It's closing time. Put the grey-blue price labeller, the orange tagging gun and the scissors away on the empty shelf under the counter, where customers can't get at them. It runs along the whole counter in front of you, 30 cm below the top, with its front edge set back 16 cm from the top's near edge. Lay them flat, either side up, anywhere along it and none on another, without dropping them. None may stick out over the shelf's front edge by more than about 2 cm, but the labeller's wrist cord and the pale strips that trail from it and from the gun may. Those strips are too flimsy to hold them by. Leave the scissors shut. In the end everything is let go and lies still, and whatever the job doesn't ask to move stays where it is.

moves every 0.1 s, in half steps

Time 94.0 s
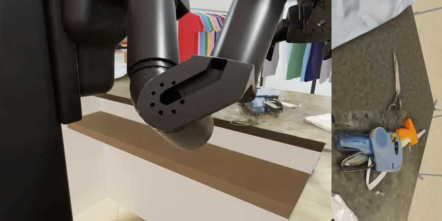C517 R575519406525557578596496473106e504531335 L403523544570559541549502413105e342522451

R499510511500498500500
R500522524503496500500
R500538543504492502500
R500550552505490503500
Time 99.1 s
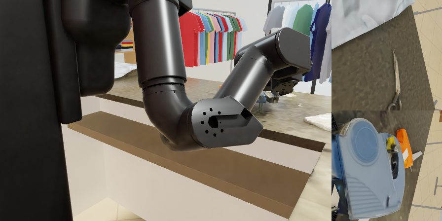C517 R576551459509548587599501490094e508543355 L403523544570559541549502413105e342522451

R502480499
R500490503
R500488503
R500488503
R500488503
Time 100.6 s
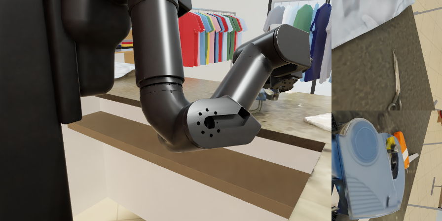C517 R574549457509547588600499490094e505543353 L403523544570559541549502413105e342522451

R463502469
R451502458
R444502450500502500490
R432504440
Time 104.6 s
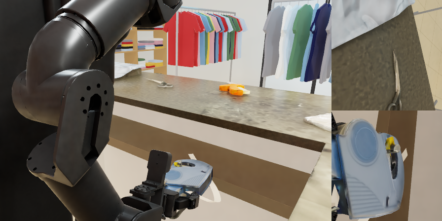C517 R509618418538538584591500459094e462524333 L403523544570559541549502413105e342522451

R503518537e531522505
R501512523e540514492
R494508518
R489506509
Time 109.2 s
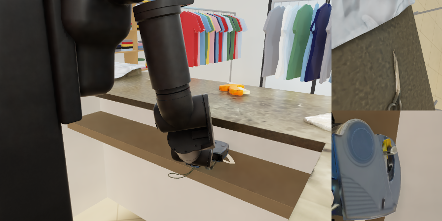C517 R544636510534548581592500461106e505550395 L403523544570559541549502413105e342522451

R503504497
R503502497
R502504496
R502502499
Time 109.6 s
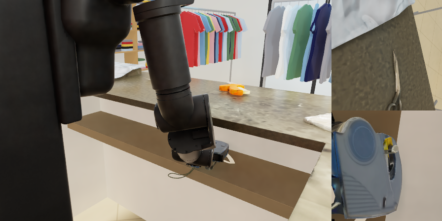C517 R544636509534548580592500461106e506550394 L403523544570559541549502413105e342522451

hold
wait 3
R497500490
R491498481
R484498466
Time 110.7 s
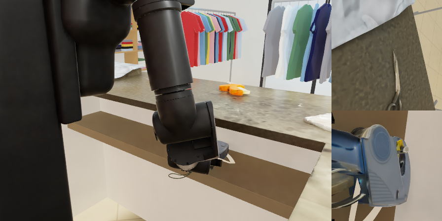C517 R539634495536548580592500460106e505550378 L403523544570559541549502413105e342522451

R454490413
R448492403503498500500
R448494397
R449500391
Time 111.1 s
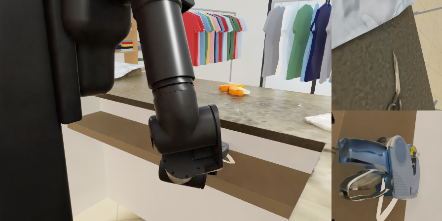C517 R530632476535546581592500460106e503546360 L403523544570559541549502413105e342522451

R450498393
R451498391e463470424
R453496390500500500500e459468427
R467486386
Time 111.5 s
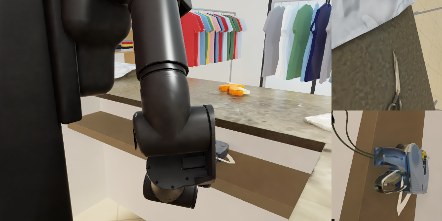C517 R521631455535546582592500461106e499540345 L403523544570559541549502413105e342522451

R476476386500504500500
R485466394498506501500
R485464400
R492468417498504501500
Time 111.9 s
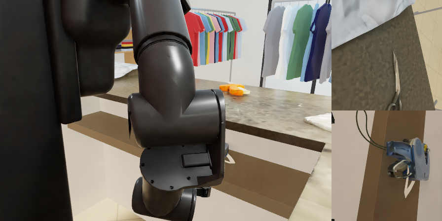C517 R519624435537546580591500458106e498530333 L403523544570559541549502413105e342522451

R492476430e485458458
R495482454e484472472
R498488467500504500500
R500492487
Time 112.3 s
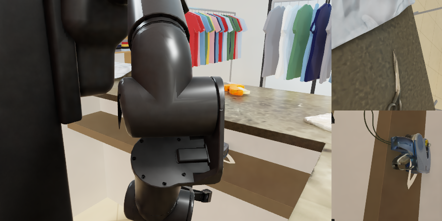C517 R518621426539547579590500456106e497525327 L403523544570559541549502413105e342522451

R499496496
R501496502
R501496502
hold
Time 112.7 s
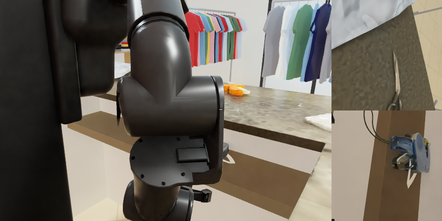C517 R518621426539547579590500456106e496524327 L403523544570559541549502413105e342522451

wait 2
R498492504e493494495
R497470508503498503500e473482484
R498444507504494505500e447464469
R513426494503494503500e430446462
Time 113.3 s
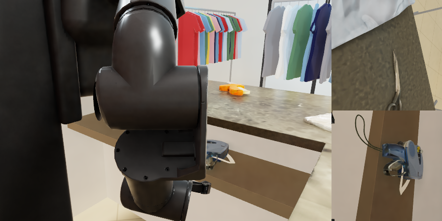C517 R517613428535546582591503460106e490520323 L403523544570559541549502413105e342522451

R527422477499496498500e428436462
R532432464495496494500e439438468
R524456469495496497500e459454480
R514482483e482478492
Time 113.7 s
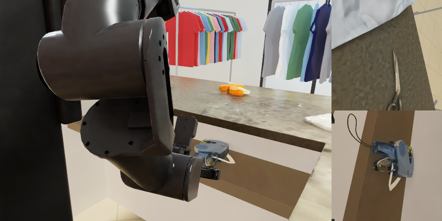C517 R521602423532547582593500463106e480510318 L403523544570559541549502413105e342522451

R505496493
R499500498
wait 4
R503482497500498500500
R505464496499496498500
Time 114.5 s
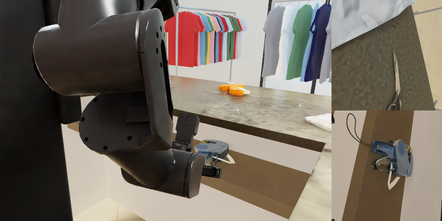C517 R522600423532547582593500464106e480507316 L403523544570559541549502413105e342522451

R509436492499492498494
R511416488500490500494
R514392485499486498489
R516378481497484500491
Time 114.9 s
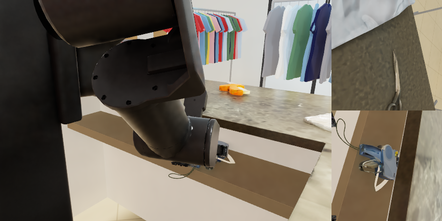C517 R524582421526548584595501470098e485491311 L403523544570559541549502413105e342522451

R517370483497484500488
R517370483496484498491
R523374499496480498487
R531378515496480498490
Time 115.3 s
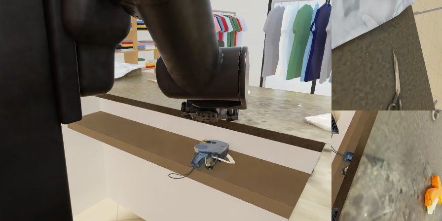C517 R529556419515549586598502482085e490469309 L403523544570559541549502413105e342522451

R545406556497478497488
R554434588496478495491
R554462615500476494490
R555478625503478495493
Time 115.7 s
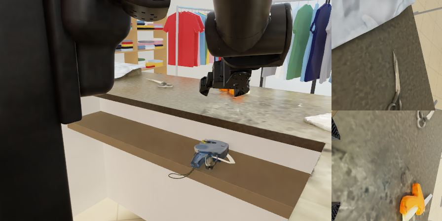C517 R539546436503551586600502495073e509469313 L403523544570559541549502413105e342522451

R546492630502482496492
R535492633502482496495
R510496634502482496494
R497498635502484496495
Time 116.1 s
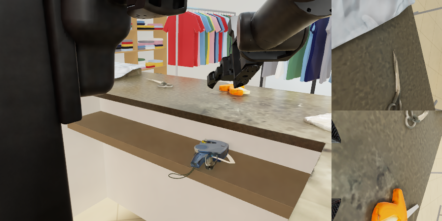C517 R544545463494550586600500506067e540479329 L403523544570559541549502413105e342522451

R470502631502484499494
R461504626502486499500
R446506621500486500500
R437506617499488498500
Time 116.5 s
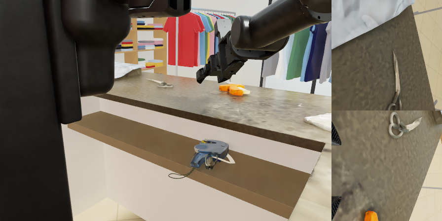C517 R535546488487550585599500515062e559480355 L403523544570559541549502413105e342522451

R429506614499488498500
R425504612502488499500
R427506611502490499495
R425508609500490500495
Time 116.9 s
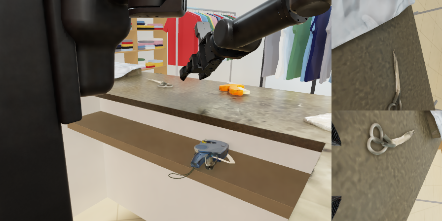C517 R521548510481551584598500522060e565480384 L403523544570559541549502413105e342522451

R424506611500490500495
R425506612502490499500
R430506608502490499500
R433506606502492499500
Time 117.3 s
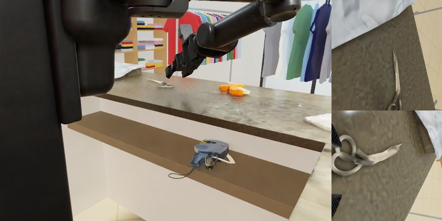C517 R506549531475551583596500529057e561482409 L403523544570559541549502413105e342522451

R444502588500494500500
R452502570500494500500
R472502548
R479502531
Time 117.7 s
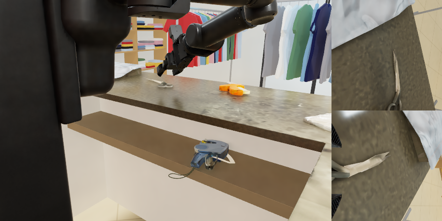C517 R497549544473550582595500532057e555483422 L403523544570559541549502413105e342522451

R492502515
R498500507
hold
hold
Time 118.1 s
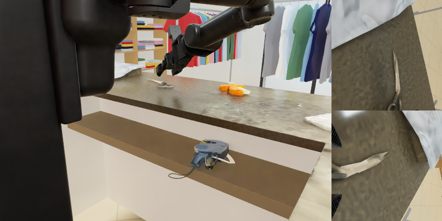C517 R497550545473550582595500532057e554484424 L403523544570559541549502413105e342522451

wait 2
R493502514501496502500
R488504529501494502500
R484506546503492500494
R480506557506490500494
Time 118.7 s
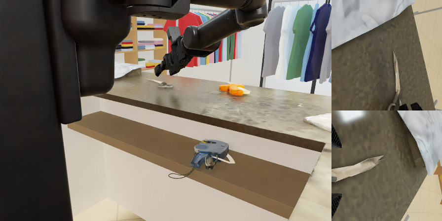C517 R494551551468549581593500537054e551485429 L403523544570559541549502413105e342522451

R481508561506490500494
R481508561503490500500
R481508558503490500500
R483508557506492500500
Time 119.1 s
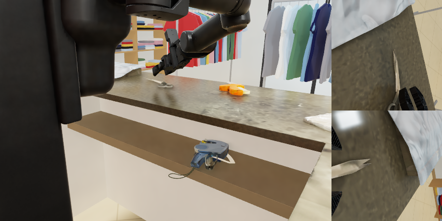C517 R490552562462547579590501543050e543488437 L403523544570559541549502413105e342522451

R488520544503494500500
R491532532503496500500
R497536518e475538511
R500540506
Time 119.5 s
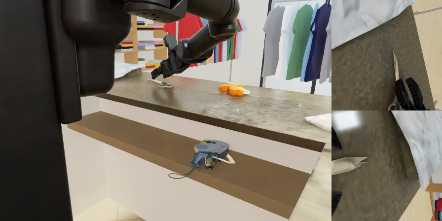C517 R488558568459545579589500546050e536494442 L403523544570559541549502413105e342522451

R500530503
R497522503
R498516501
R498512501
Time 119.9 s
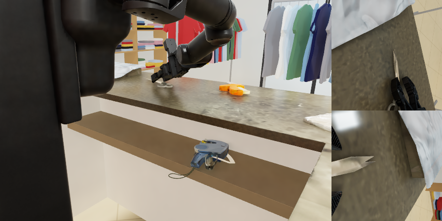C517 R487561569459545579589500546050e534497442 L403523544570559541549502413105e342522451

R500508500
R500508497e499510496
R500508497
R502508496
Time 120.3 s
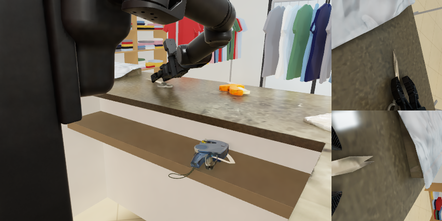C517 R487561570459544580589500546050e534498442 L403523544570559541549502413105e342522451

R502508496
R502508496
R502506496
R502506496
R503508495
R505508490
R505508490497500500460
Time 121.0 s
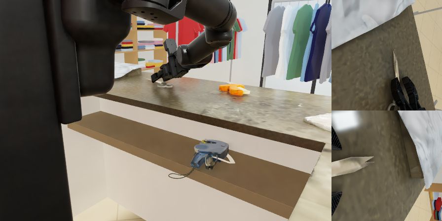C517 R487561569458544579589500546046e535498442 L403523544570559541549502413105e342522451

R503508495497500500460
R507508499499502498460
R510510499499502498476
R509510498499502498482
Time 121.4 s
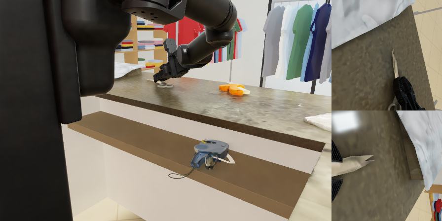C517 R487561568458544579588500547020e535498442 L403523544570559541549502413105e342522451

R509510498499502498482
R509510498499502498482
R509506498
R509502498
R507488499
R507476499
R504458499
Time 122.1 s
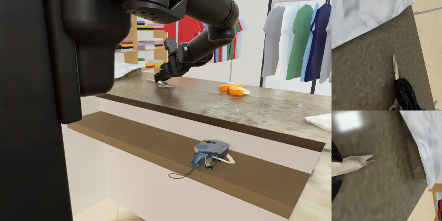C517 R488560567459547578589500546020e537496441 L403523544570559541549502413105e342522451

R502442499
R499436498e522482486
R502442496e521488485
R500460500
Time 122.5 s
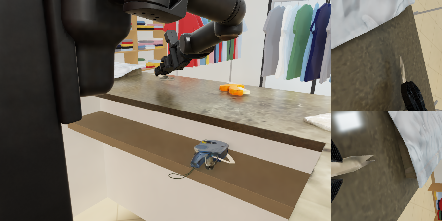C517 R489553565459547578589500546020e540493439 L403523544570559541549502413105e342522451

R498476504
R498484507
R498484507
R500488506
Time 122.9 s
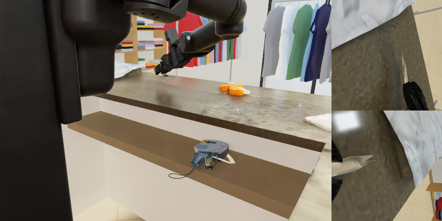C517 R489551566459546579589500546020e541493438 L403523544570559541549502413105e342522451

R498492504
R498496501
hold
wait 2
R508500488
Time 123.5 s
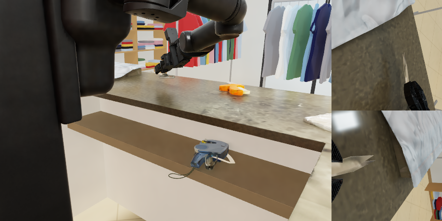C517 R488550566459545579589500546020e542492437 L403523544570559541549502413105e342522451

R515500474500502500490
R532502454499504498490
R536502440499506498490
R548502421500508500490
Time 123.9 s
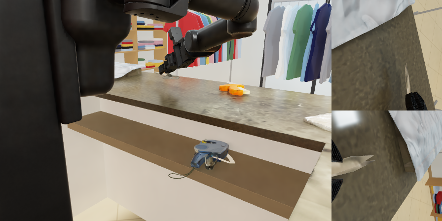C517 R495549556462545581591500542020e549491429 L403523544570559541549502413105e342522451

R552502407498508501490
R562504397498508501490
R562502391500508500490
R565504389499510498490
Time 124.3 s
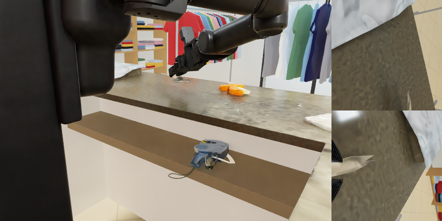C517 R507549536468545583593500537020e560490409 L403523544570559541549502413105e342522451

R564502390497510500490
R562500391498510501490
R565502391500510500490
R564504390500510500490
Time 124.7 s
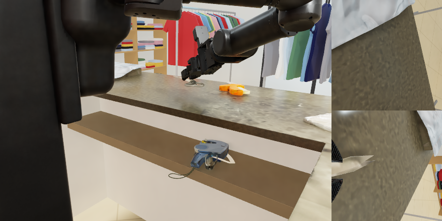C517 R521549515474545585595499530020e564487386 L403523544570559541549502413105e342522451

R564502390498510501490
R562502391498510501490
R564502390498510501490
R558504387498512501490
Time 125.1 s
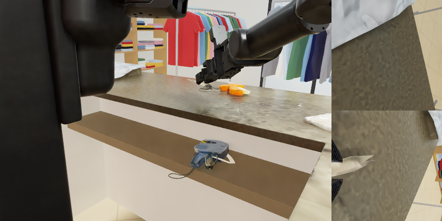C517 R533549493479545587597499523020e561484361 L403523544570559541549502413105e342522451

R553504383500514500490
R536504379498512501490
R528506376497514503490
R514504375498516501490
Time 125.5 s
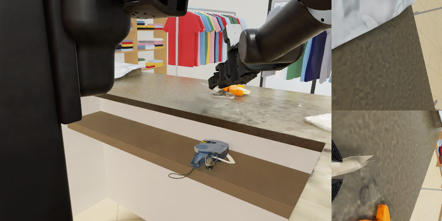C517 R541548470488545588599499514020e548480337 L403523544570559541549502413105e342522451

R501506372498516501490
R484508374498514504490e377478397
R474508375498516504490e365472408
R462504382500518503490
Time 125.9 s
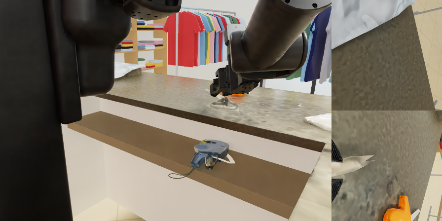C517 R538549445497545589600498504020e524474318 L403523544570559541549502413105e342522451

R452506383500516503490
R444508382498516504490
R442510384498518504490
R439516386498518504490
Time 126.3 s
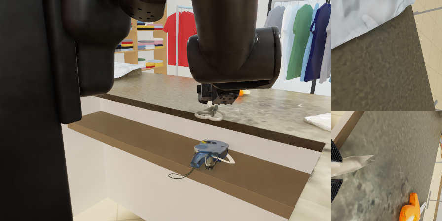C517 R528549423506544590600498495020e499463311 L403523544570559541549502413105e342522451

R442524384497518505490
R451556397497520505490
R458584412497520503490e432540495
R474608448498518504490e453588488
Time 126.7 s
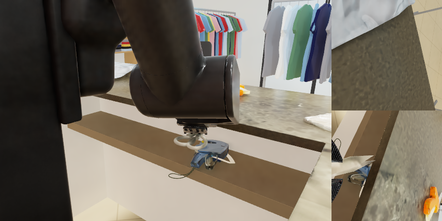C517 R518561404516546588598499483020e484464311 L403523544570559541549502413105e342522451

R489622478500516503490
R496626495501514502490
R497626500501512502490
R500626503501512502490
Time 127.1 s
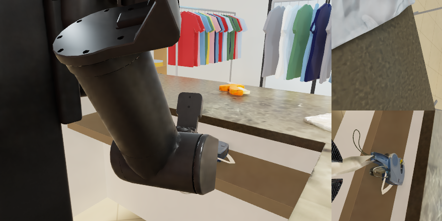C517 R518585402524546586596500474020e479487311 L403523544570559541549502413105e342522451

R500626503500512500490
R510624512500514500490
R520622520501516502490
R540612537503518500490
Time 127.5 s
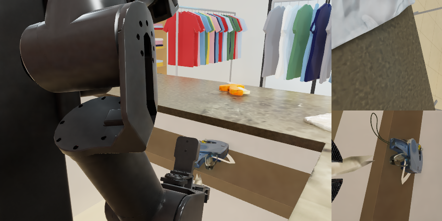C517 R521610404532546583593500464020e476510319 L403523544570559541549502413105e342522451

R549606548501520502490
R560582557500520500490
R560566557500518500490
R553544549503514500490e528554542
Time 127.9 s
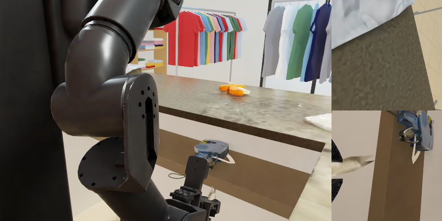C517 R531624413542546578588499453020e476526329 L403523544570559541549502413105e342522451

R542536540501512502490e530540532
R525524529500506500490
R515516521500504500490
R505510509
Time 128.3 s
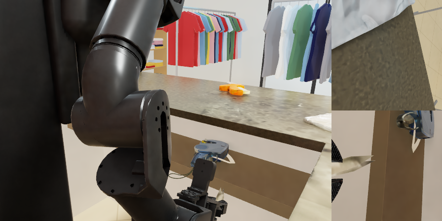C517 R539629419547545576585499447020e480532335 L403523544570559541549502413105e342522451

R498504504
R494504500
R494504500
R494504500
R494502500
R496502501
